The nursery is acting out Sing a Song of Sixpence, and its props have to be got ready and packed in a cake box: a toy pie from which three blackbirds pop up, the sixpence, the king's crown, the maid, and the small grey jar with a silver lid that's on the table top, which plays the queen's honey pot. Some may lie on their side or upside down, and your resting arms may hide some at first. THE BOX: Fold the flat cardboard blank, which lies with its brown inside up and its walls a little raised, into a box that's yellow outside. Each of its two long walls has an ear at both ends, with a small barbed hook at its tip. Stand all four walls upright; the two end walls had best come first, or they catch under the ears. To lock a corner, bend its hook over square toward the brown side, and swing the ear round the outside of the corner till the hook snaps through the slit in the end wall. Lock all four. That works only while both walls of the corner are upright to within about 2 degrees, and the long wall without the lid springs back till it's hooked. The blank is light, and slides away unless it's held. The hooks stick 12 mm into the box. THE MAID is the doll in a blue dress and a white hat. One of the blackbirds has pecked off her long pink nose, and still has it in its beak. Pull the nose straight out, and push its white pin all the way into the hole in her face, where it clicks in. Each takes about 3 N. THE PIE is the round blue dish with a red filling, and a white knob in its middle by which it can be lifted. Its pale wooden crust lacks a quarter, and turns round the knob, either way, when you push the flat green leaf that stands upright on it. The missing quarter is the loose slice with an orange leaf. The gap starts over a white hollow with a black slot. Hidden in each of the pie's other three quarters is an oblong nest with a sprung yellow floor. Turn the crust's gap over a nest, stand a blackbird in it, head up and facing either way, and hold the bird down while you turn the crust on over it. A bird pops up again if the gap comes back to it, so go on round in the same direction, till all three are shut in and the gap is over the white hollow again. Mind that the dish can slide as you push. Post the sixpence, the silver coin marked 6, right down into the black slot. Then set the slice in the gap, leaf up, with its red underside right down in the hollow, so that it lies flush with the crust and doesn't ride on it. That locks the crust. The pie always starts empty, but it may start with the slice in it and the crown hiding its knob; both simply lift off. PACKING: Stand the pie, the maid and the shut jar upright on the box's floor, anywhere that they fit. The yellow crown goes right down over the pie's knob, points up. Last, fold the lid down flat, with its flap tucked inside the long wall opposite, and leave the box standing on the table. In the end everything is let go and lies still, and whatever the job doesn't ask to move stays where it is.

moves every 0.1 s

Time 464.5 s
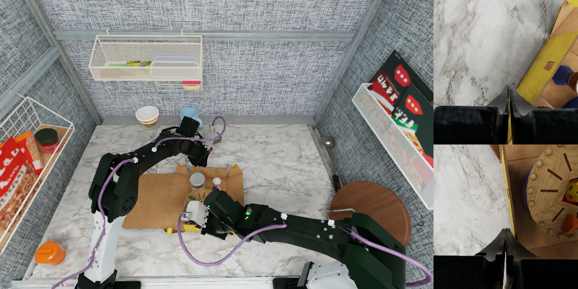C550 R495686313441578519519491598000 L492687382559576526549491413000

R500498514 L500500483
R498496514 L499499478
R498496517 L499501475498502501500
R498495520502501501500 L499502471496502501500
R499495518 L499503468495502501500
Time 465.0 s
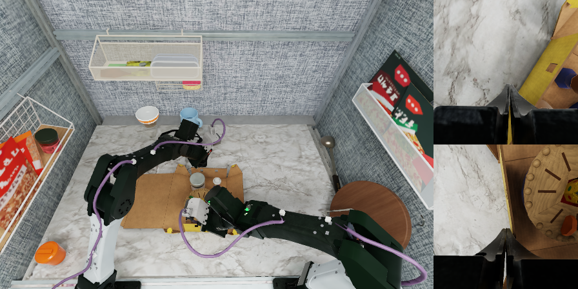C550 R494686314440579516519494598000 L492687381560574530549496413000

R499495517503500501500 L499504466494502502500
R499495515504500501500 L499504469493502502500
R499495515504500501500 L499504472493502502500
R499496514505500501500 L499504474492502501500
R499496512505500501500 L499504474492502501500
R499496510505500501500 L499503477492502501500
R499496509505500501500 L499502479492502501500
R499497507505500501500 L499501482492502501500
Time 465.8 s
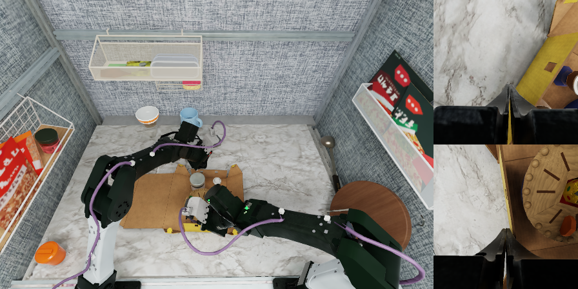C550 R494686314440579515519495598000 L492687379559574531549497413000

R499497506505500501500 L499500484492502501500
R500497505505501501500 L499499487493502501500
R500497504505501501500 L500500490493502501500
R500498502504500501500 L500501493494502500500
R501498500504500501500 L501501496495502500500
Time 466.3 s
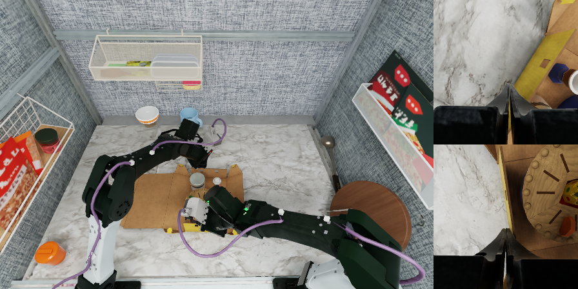C550 R494686314441579517519494598000 L492685379558576529549495413000

R501498498504499501500 L500502498495502499500
R502498496503499501500 L500502500496501499500
R502498497503499501500 L499501501496501499500
R502497499 L498501502496501499500
R502497500 L498500500496501499500
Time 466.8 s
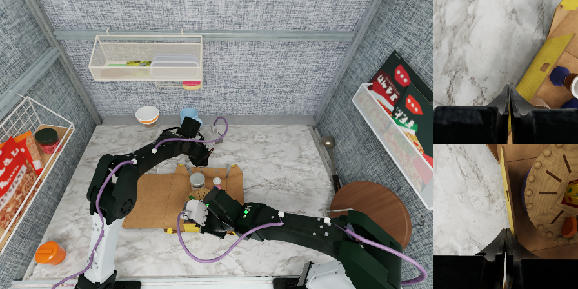C550 R494687314441579518519491598000 L493685381558577528549494413000

R503497500 L499501497496501499500
R503498499 L497502495496501499500
R502497499 L498502496497501498500
R502498499 L498501496497501498500
R502497499 L498501497497501498500
R502497499 L498501497497501498500
R503497499 L498501497498501498500
R502497499 L498501497498501498500
R502497499 L498501497498501498500
R503498499 L498501497498501499500
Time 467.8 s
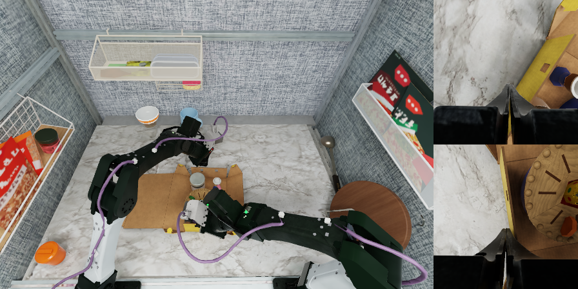C550 R494686314441578519519491598000 L493685381558577527549493413000

R503498499 L498501497498501498500
R503498499 L498502497
R502497499 L499502496
R502497500 L499502496
R502497500 L499502496
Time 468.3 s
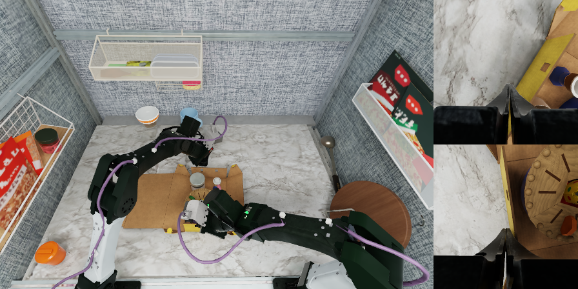C550 R494686314441578519519491598000 L493685381559577526549493413000

R502499500 L499502496
R502499500 L499502496
R502499500 L499502497
R502499500 L498502497
R501498500 L499501498
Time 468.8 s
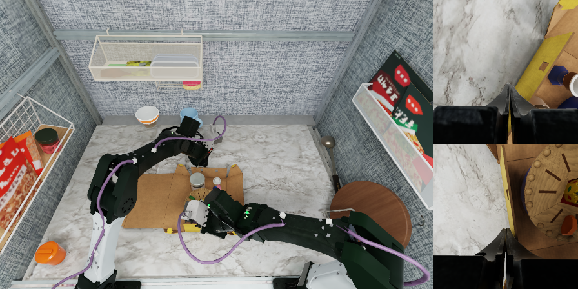C550 R494686313441578519519491598000 L493686380560576525548491413000

hold
hold
hold
hold
R500500497500500500534 L499499502
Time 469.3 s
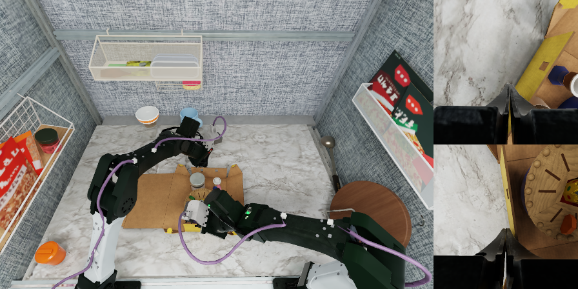C550 R494686313440578519519490598003 L493686380560576525548491413000

R500499494500500500534 L500499505
R500495491500500500528 L500493508
R501489494 L500487511
R502480493 L501476512
R502472491 L500469510
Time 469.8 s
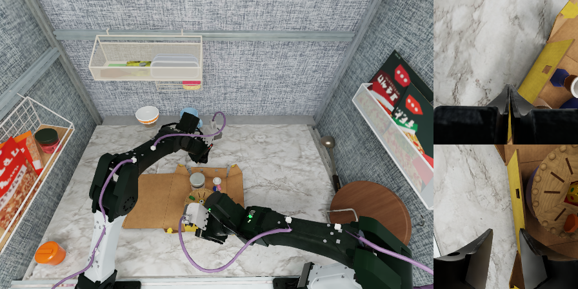C550 R494683310439577519517489598034 L493681384560575526549491413000

R506467496496504500500 L487470499501505501500
R508463501493507502500 L474476489502509502500
R515471506490510502500 L461487478503512503500
R519479508486511503500 L455483474506514502500
R521484509484512503500 L457476473510516500500
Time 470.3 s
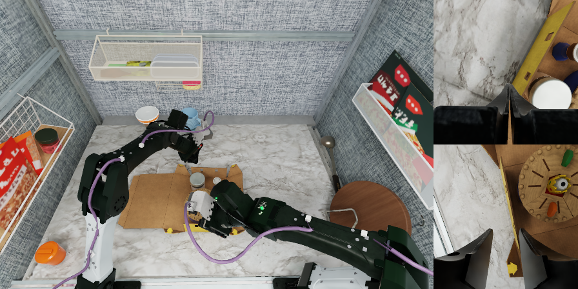C550 R498671313438575521526495596034 L481679379560577521542491410000

R515489505486509503500 L473474482511515498500
R513485504486508504500 L477480479511516497500
R513482505485509506500 L477488475510517497500
R515480508485510506500 L475493469508517497500
R516477510484511507500 L480492466509518495500
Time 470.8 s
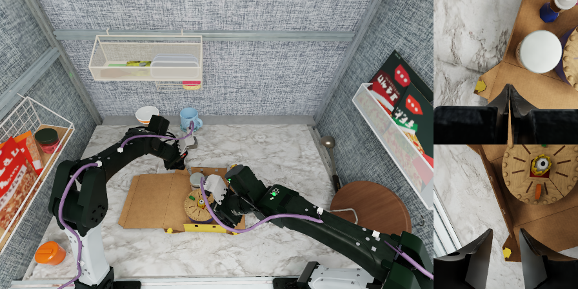C550 R504667318437575520539509592034 L470677369565574517528497404000

R516477508483511508500 L483492465509517493500
R515479507484510508500 L489495464508516493500
R515482506484510507500 L497499463507516492500
R514484504484509507500 L504502464506515491500
R513484505484509508500 L507505460505515490500
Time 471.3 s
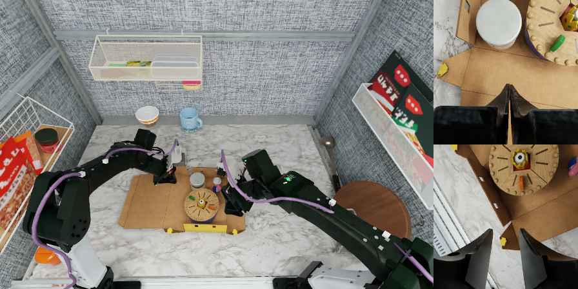C550 R511661323434573519551524582034 L464681354572569508513498401000

R509488502486506506500 L507500472505511492500
R508491503486506506500 L508500473505511491500
R507494504485507507500 L509500472505511490500
R510495508484509507500 L509506462503512490500
R508497506486508506500 L509503468502510491500
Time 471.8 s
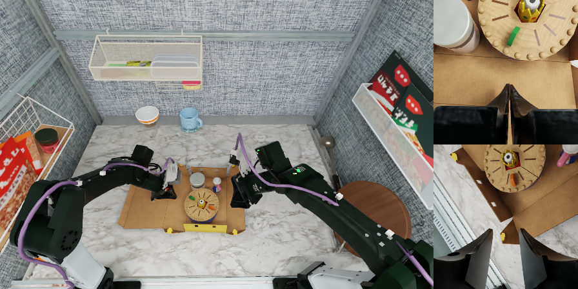C550 R516659327432570519558536573034 L465686341578563500503496400000

R509499509484510508500 L509496483503507493500
R512500512482512509500 L509491495504505495500
R516507518479515511500 L508490498504504496500
R517512520478517512500 L507491497503504497500
R514518520478517513500 L506492496502504497500
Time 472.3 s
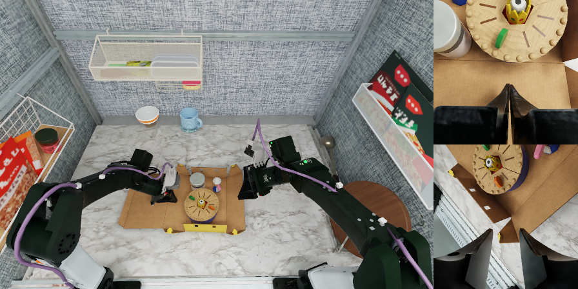C550 R523662334430568521567552553034 L466686339580561499500498400000

R512524520479517514500 L506492496502504498500
R511532520479517514500 L505493496502503498500
R510536521480517514500 L505493495501503498500
R506525516485513512500 L505493495501503498500
R505523517487512511500 L505493495501503498500
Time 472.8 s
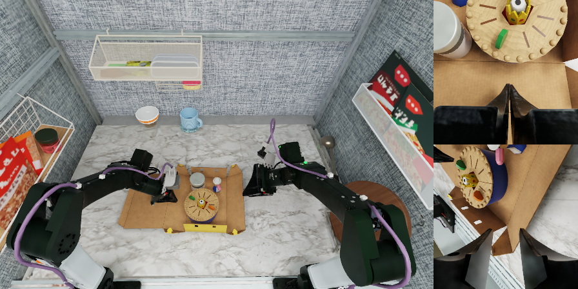C550 R529674341428565523569568525034 L466686339580560499500499400000

R504520516489511511500 L505493495501503498500
R506522517489511511500 L505493495501503498500
R505519510490509509500 L505493495501503498500
R503515508491507508500 L505493495501503498500
R502511507492506508500 L505493495501503498500
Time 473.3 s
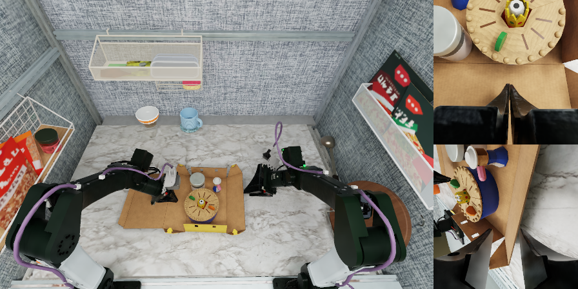C550 R531680346427562528567574511034 L466685339580560499498500400000

R502512507492506508500 L503495496
R504514505491506507500 L501498497
R503512503492505507500 L500500497
R502510503493504507500 L500500497
R502510502493504506500 L500501497
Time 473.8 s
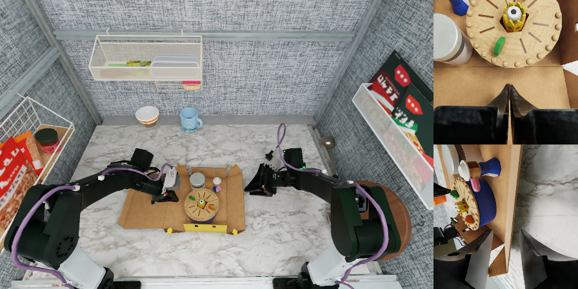C550 R532684349427561530565576504034 L467684339581559498497501400000

R502511502492503506500 L499501497
R502510501492503506500 L499500497
R501508499493502505500 L499501497
R501504498495501505500 L500501497
R500503497495500505500 L499501497
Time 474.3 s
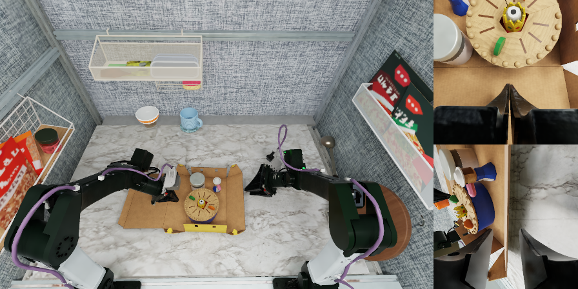C550 R533686351426560531563577500034 L467684339581559498497501400000

R500503496495500504500 L499501497
R500503496495500504500 L499501498
R500504496495500504500 L499501497
R500504496495500504500 L499501497
R500504496495500504500 L499501497
R500504496495500504500 L499501497
R500504496495500504500 L499501497
R500504496495500503500 L500501498
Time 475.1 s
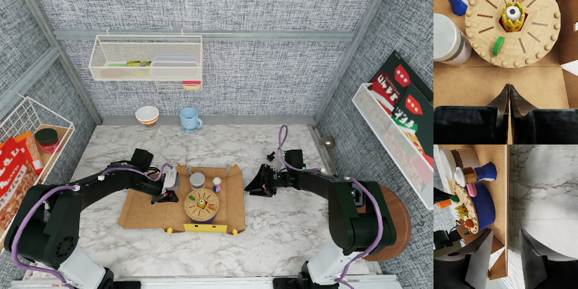C550 R533686351425559530562579498034 L467684338581559498497501400000

R499502496496500503500
R499500497
R499500498
R500500498
R500501498
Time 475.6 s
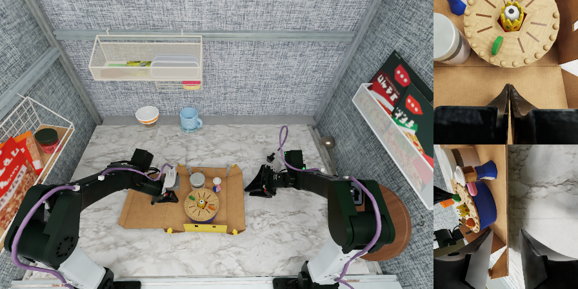C550 R533687350424558529560580497034 L467685338581559498497500400000

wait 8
R496503499 L502505500
R491507499 L505510500
R487510500 L508515499
R485510503 L509520499
R486506504503499499500 L505518499
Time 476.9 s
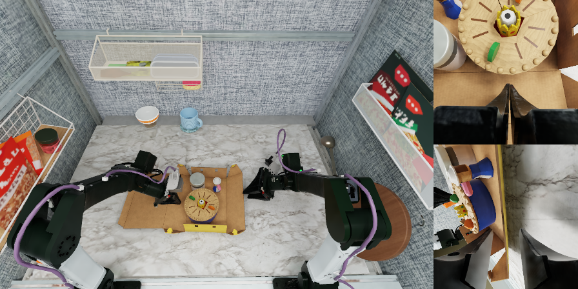C550 R531690349423558527559580493034 L470687337581558496495500400000

R488505506504499499500 L504517502
R490505507504500499500 L504514503
R489506507504500499500 L504516502
R491505505503500498500 L503514501
R491504505504499498500 L500511502
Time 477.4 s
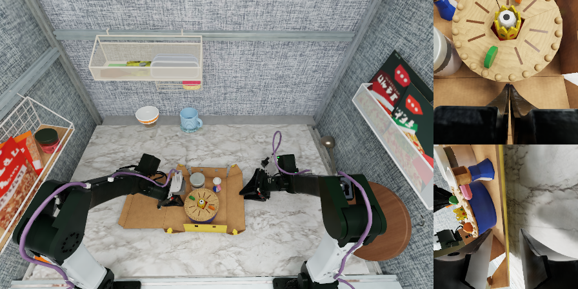C550 R528691349422557526558581494034 L472690337581558496495500400000

R491504506504500498500 L499508503
R490506506504500498500 L498508502
R490507505503500498500 L498508501
R493505506503500497500 L497508500
R495503507504500497500 L497508500
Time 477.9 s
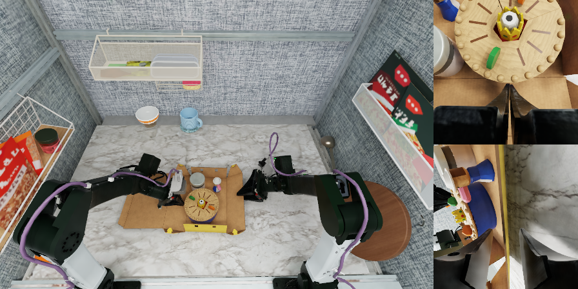C550 R526693349422557526557582494034 L472690337582558497496500400000

R497501507504501497500 L497509500
R497500506504501497500 L497509500
R497500506504500497500 L497509500
R497501505504500497500 L497508500
R497501505504500497500 L497508500
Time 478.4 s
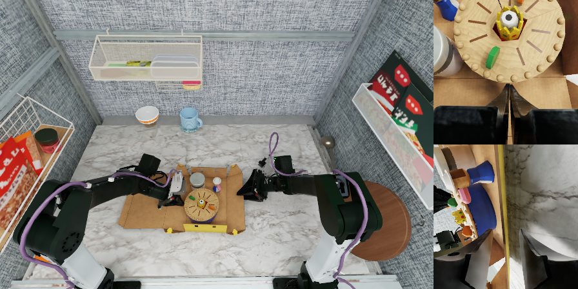C550 R526693349422557526557582494034 L472690337582558497496500400000

R497501505504500497500 L498507500
R497501505504500497500 L498506501
R497501505504500497500 L498506501
R497500504503500498500 L497507501
R499500504503500498500 L498506501
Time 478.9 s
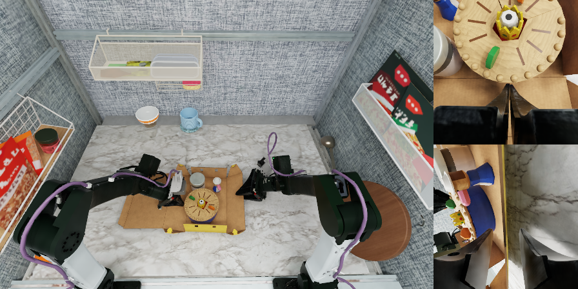C550 R525693350423558527559581496034 L472690337582558497496500400000

R500499503 L498506501
R500499502 L498506501
R500499502 L498506501
R500498501 L498506501
R500498501 L497506501
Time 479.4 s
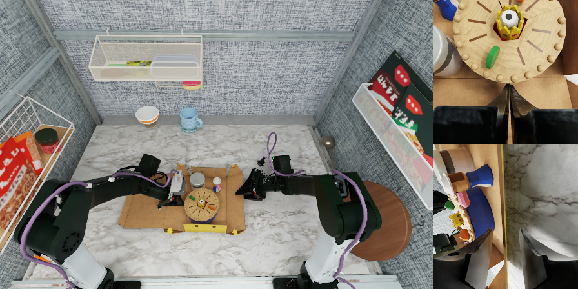C550 R525694350423558528559580496034 L472691337582558497496500400000

R500498501 L497506500
L498505500
L498505501
L498504501
L498504501
L498504501
L498504501
L498504501
R500498501501500500466 L498504501
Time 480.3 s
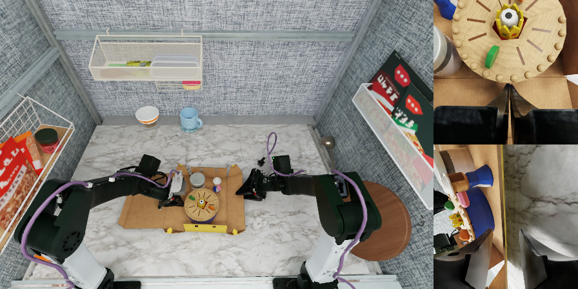C550 R525694350424558528560580496028 L472691337582558497496500400000

R500498501501500500466 L498504501
R500498501501500500479 L498504501
L498504501
L498503501
L498501500
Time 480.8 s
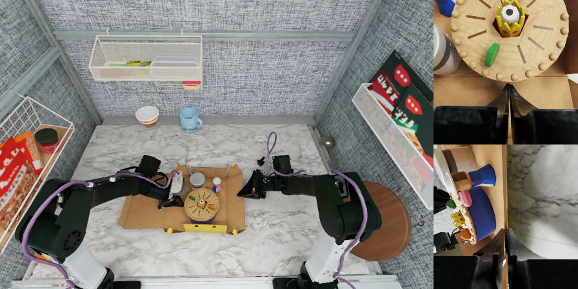C550 R524693350423557528559581497003 L472692337581558497497500400000

hold
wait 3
R498498500500500493498 L502499501
R496495501499501486498 L504499500
R494493501499501480498 L506499500
R493493501498501477498 L507498500
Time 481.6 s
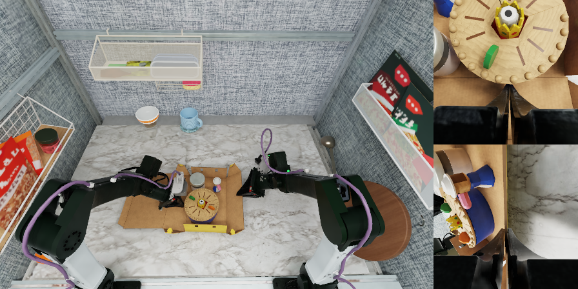C550 R523691350431567528569572497003 L472692337581559497496500400000

R493494501498501477498 L507498501
R492494501498501477498 L507498502
R492495501498501477498 L508497502
R491495501498501477498 L510497502
R491496501498501477498 L511496501
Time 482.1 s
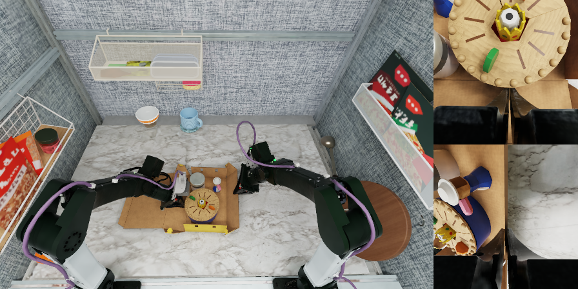C550 R520689350455585528588548497003 L473693337580561498498499400000

R491497501497502477498 L513495501
R490498502497501478498 L513494501502500497500
R489498502497502478498 L514494501502501497500
R489499502497502479498 L513494501502501496500
R490499501497502480498 L511492502502502496500
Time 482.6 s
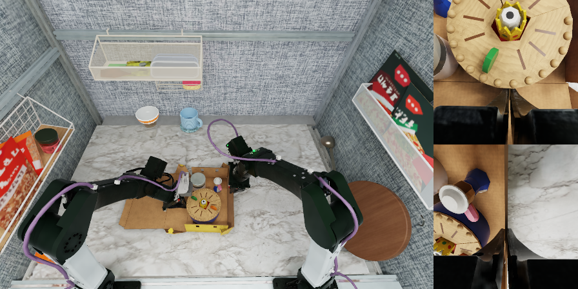C550 R517687351483595527598519498003 L475693337579562498499498400000

R492500501498502487498 L510492502502502496500
R493500500498503489498 L509492502502502496500
R493500500498503489498 L509492502502502496500
R491500500498502488498 L509492502502502496500
R491501500498502488498 L509492502502502496500
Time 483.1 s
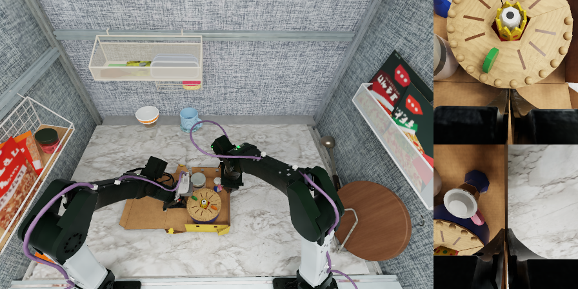C550 R515687351499596527600501498003 L475693337579562498500498400000

R492501500498502490498 L509492502502502496500
R492500500498502491498 L508492502502502496500
R494500500498502494498 L508492502502502496500
R495503499498502496498 L508492502502502496500
R495505499498502498498 L509492502502502496500
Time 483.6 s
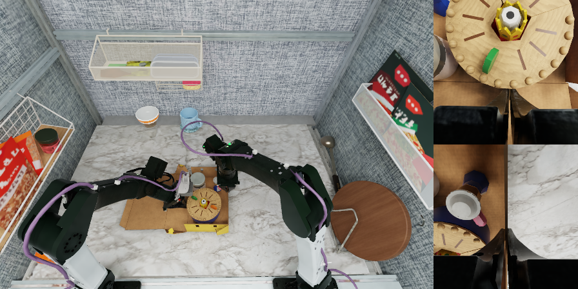C550 R514685351507596526600493498003 L475693337579562499500498400000

R496506500498502499498 L509492502502502496500
R496506499 L508492502502502496500
R495506499 L509492502503503496500
R496506499 L509492502503503496500
R496506499 L508492502503503496500
R495506499 L509492502503503496500
R495506499 L508492502502502496500
R496506500 L509492502502502496500
R496506499 L509492502502503496500
R496506499 L509492502503503496500
R496506500 L508492502503503496500
R495506499 L508492502503503496500
R495506499 L509492502502502496500
R496506499 L509492502502502496500
R496506499 L509492502502503496500
R495506499 L508492502503503496500
R496506499 L509492502503503496500
R496506499 L509492502503503496500
R496506500 L509492502502503496500
R495506500 L508492502503503496500
R496506499 L509492502503503496500
R496506499 L509492502502503496500
R496506499 L509492502502503496500
R496506499 L508492502502503496500
R495506499 L509492502503503496500
R496505499 L509492502502503496500
